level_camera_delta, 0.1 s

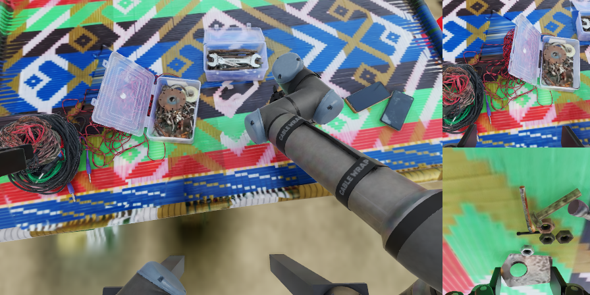R 336 721 347, 55 83 -1, -4 4 100, 53. L -325 320 92, -3 88 48, 100 2 2, 88. Camera 743, 1 96 29, 100 -1 0

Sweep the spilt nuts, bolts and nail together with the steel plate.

R484499500500500500482
